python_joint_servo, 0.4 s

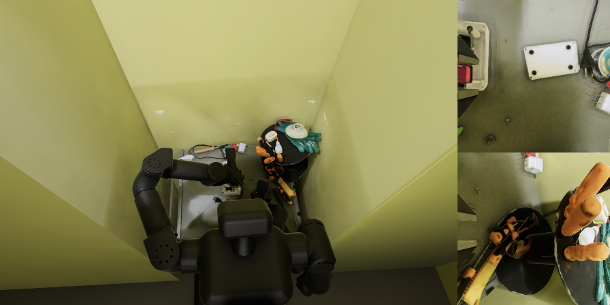R joints 13 -11 30 -144 -43 46 -83, 345 -132 132, 76 -32 -57, -38 -92 0, 23. L joints -98 25 -119 -111 160 -6 59, 411 -2 87, 25 -9 -96, 3 -99 10, 28. Camera -171 35 1303, 53 -1 -85, -5 -100 -2
right.servo_j([0.234, -0.194, 0.526, -2.514, -0.751, 0.807, -1.447])
right.gripper.move(0.023)
left.servo_j([-1.718, 0.430, -2.077, -1.939, 2.797, -0.110, 1.026])
left.gripper.move(0.028)

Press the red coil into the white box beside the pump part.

right.gripper.move(0.024)
left.servo_j([-1.698, 0.437, -2.061, -1.932, 2.778, -0.117, 1.027])
left.gripper.move(0.000)
